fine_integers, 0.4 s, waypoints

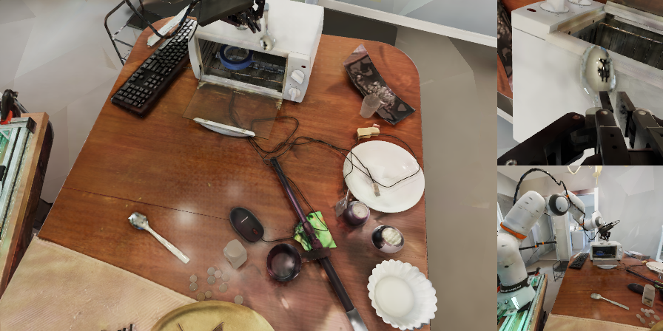R 778 339 252, 49 7 -87, -87 16 -47, 12. Camera 711 -364 836, 3 45 -89, 100 -7 0
77836,33860,25156,-17561,20282,-3799,1164

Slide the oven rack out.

73080,26954,26082,-15303,20736,-428,408
